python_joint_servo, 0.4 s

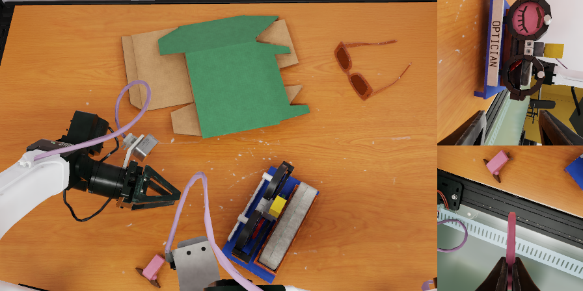R joints 91 96 95 -77 7 75, 15 39 202, 12 22 -97, 27 -95 -18, 6. L joints -12 91 44 -37 72 -5, 210 94 113, -17 -93 -32, -7 -31 95, 43. Camera -7 -6 850, 40 2 -92, 0 -100 -2
right.servo_j([1.581, 1.668, 1.658, -1.344, 0.124, 1.308])
right.gripper.move(0.006)
left.servo_j([-0.213, 1.587, 0.772, -0.649, 1.254, -0.091])
left.gripper.move(0.043)

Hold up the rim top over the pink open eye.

right.servo_j([1.458, 1.567, 1.558, -1.452, 0.067, 1.578])
right.gripper.move(0.000)
left.servo_j([-0.333, 1.715, 0.845, -0.592, 1.409, 0.296])
left.gripper.move(0.034)
